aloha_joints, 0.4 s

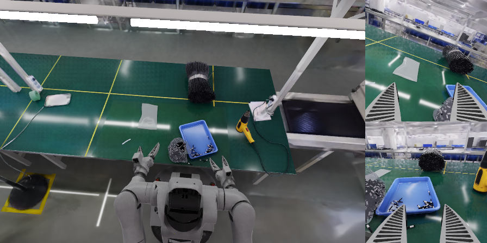R joints -135 -5 12 -141 6 -7 20, 354 -206 116, 89 26 -36, 28 -96 -1, 78. L joints 141 -17 -8 -168 -17 31 -11, 359 253 230, 93 -1 -36, 11 -94 33, 119. Camera -175 7 1374, 55 3 -84, 8 -100 1
[2.457, -0.301, -0.148, -2.927, -0.302, 0.546, -0.185, 0.99, -2.357, -0.080, 0.202, -2.466, 0.110, -0.124, 0.341, 0.65]

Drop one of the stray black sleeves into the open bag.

[2.457, -0.301, -0.148, -2.927, -0.302, 0.546, -0.185, 0.99, -2.146, -0.203, 0.154, -2.089, 0.102, 0.108, 0.497, 0.44]
